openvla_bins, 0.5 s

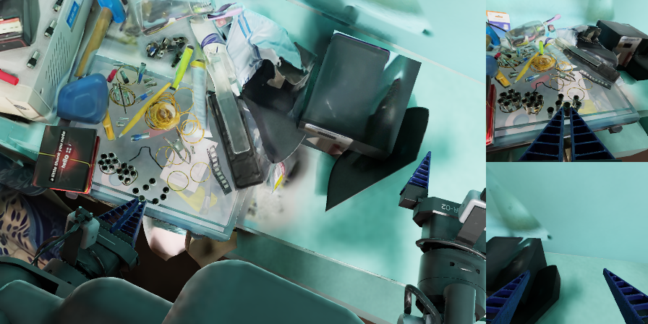R 331 7 911, 25 -85 46, 96 26 -4, 103. L -169 67 989, 53 -70 49, 85 46 -26, 10. Camera 1084, 0 -21 -98

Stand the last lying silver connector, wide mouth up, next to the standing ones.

128 128 128 128 128 128 255 125 128 128 141 118 133 0
